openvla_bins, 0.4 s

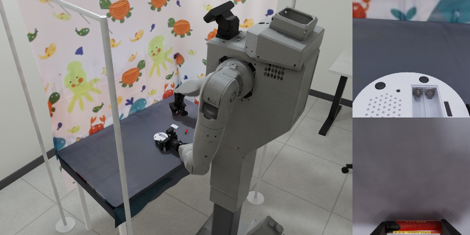R -1 -31 2334, -12 65 75, -87 30 -40, 43. L -91 129 2062, -71 -30 63, 69 -43 58, 89. Base. Camera 1309, 0 -83 -56

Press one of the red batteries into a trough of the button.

123 117 106 126 135 131 104 128 128 128 128 128 128 234 128 128 128
